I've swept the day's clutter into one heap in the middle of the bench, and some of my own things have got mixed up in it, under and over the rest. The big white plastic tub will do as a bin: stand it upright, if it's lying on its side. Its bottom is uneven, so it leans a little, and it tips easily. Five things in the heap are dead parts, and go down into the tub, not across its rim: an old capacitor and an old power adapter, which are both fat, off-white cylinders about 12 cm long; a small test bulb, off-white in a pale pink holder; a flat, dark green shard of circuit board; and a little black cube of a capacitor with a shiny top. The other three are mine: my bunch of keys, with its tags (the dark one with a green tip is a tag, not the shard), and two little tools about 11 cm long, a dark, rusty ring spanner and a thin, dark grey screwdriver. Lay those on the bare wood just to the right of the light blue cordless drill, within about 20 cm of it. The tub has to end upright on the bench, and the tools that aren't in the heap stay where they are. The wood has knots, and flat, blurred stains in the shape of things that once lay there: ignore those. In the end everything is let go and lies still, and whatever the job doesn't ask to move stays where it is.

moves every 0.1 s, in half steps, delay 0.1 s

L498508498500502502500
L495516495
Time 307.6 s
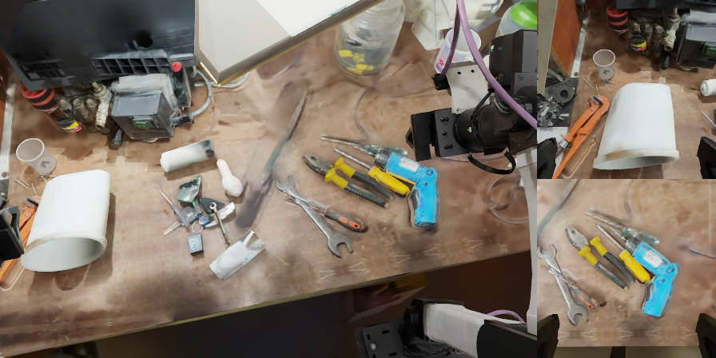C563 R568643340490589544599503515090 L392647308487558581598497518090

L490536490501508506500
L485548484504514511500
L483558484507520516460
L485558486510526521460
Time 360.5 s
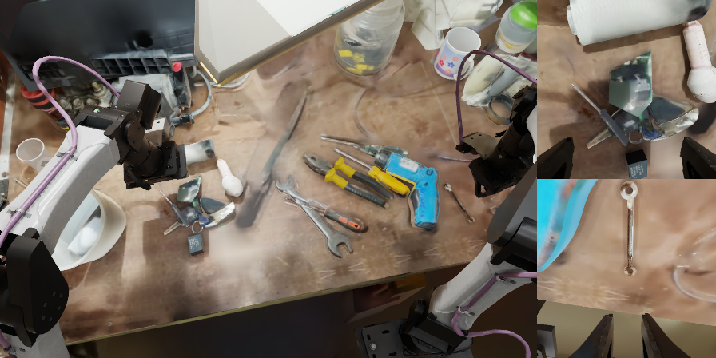C563 R610693336505598482593502537018 L449692344518597515598480509068

R499470506509500498500
R501474506507500497500
R499484506
R500494502
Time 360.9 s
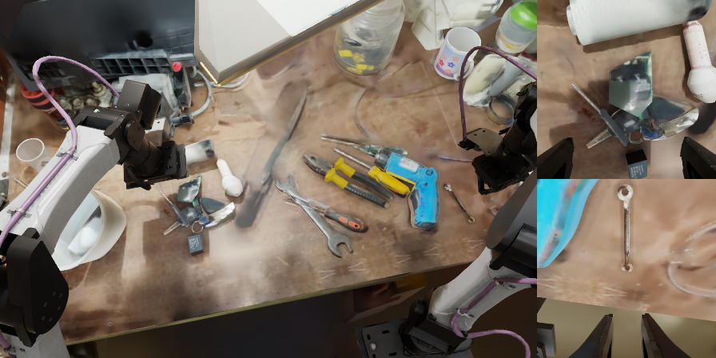C563 R611689337507599486593499537018 L449692344518597515598480509068

hold
hold
hold
hold
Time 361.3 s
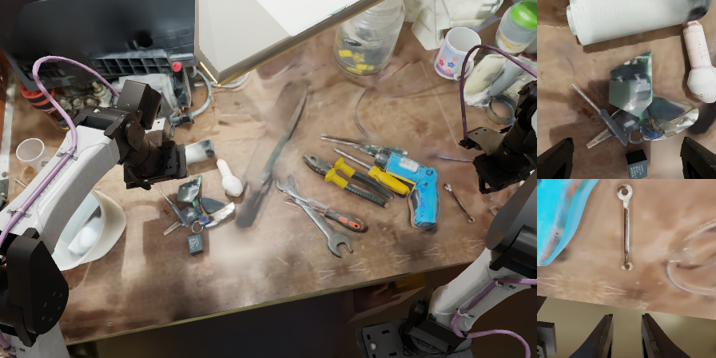C563 R611689336506599485593499537018 L449692344518597515598480509068

L503512503
L507524506
L512552509
L518580510
L521602507498502500500
L523608509
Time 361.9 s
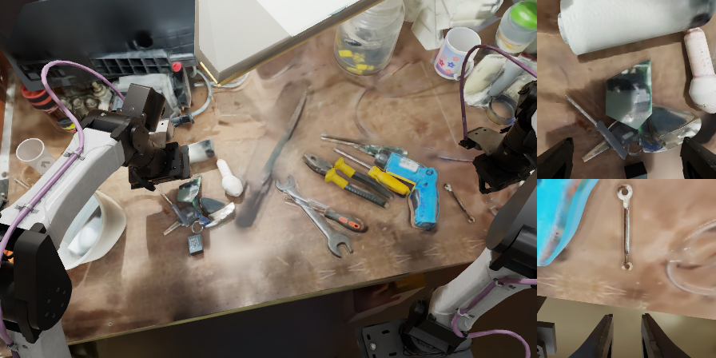C563 R611689336506599485593499537018 L451700346519597515598480508068

L520594512
L519580518
L515560514
L513546507
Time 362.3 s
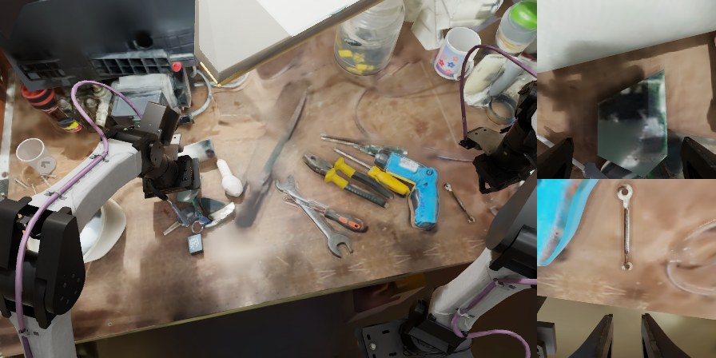C563 R611689336506599485593499537018 L453712348519597515598480507068

L508530500
L505522495
L504520493
L503520488
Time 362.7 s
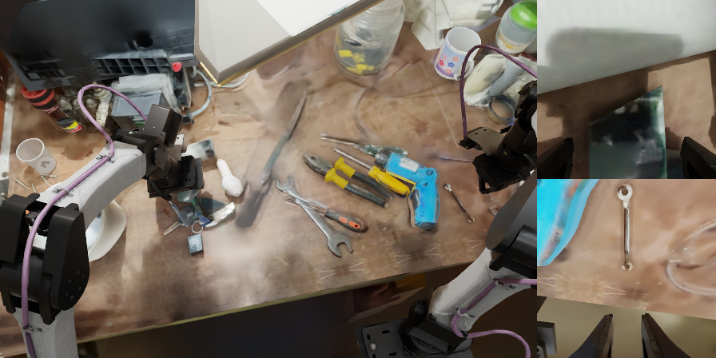C563 R611689336507599486593499537018 L454714350520597517598479507068

L501520488
L501520486
L501518488
L500512492
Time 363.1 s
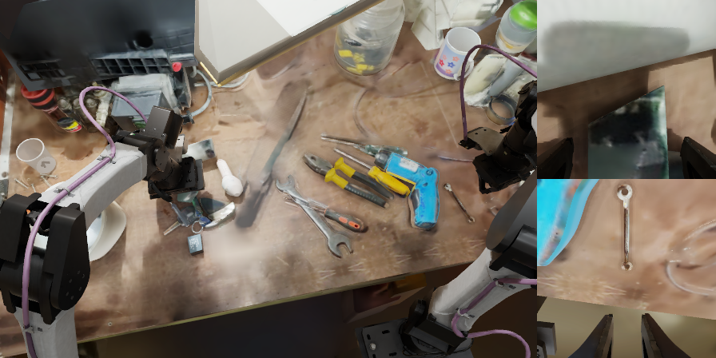C563 R611689336507599486593499537018 L454715348519597516598479508068

L500506498500498502460
L500500500500498502460
L500500500500500500460
L500498500500500500460
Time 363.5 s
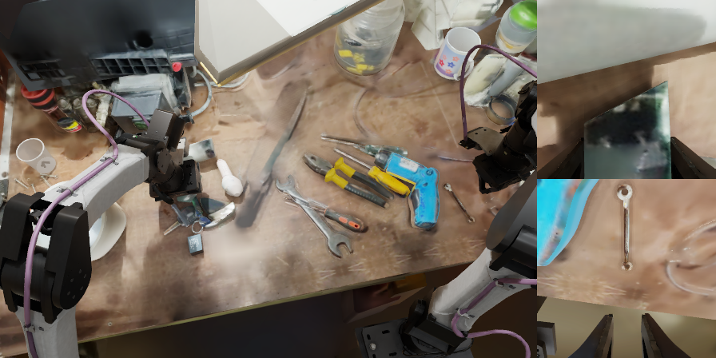C563 R611689336507599486593499537018 L455716348519597515597479508051

L500498500500500500460
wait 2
L500490500
L498482500
L498452498
L498420498
L493386496
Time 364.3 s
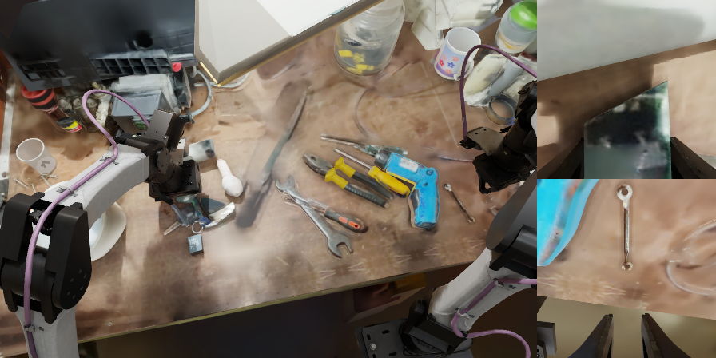C563 R611689336507599486593499537018 L454715347518598512598480509051

L488358497506500499490
L481364492509500498490
L478378489509500498490
L482414488506500499490
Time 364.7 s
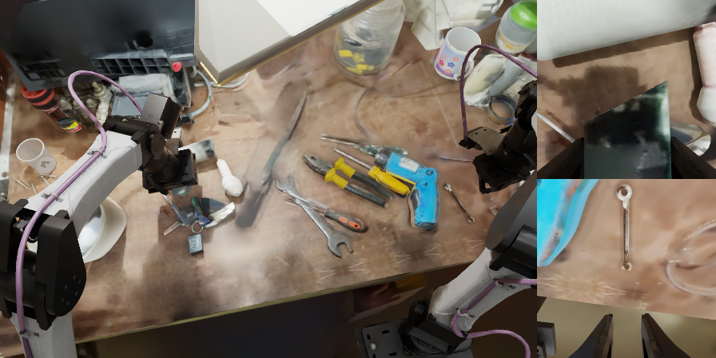C563 R611689337507599486593499537018 L454701346519597513598480509051

L483442494
L485454501506502499490
L489454506509502498490
L490454510511502498490
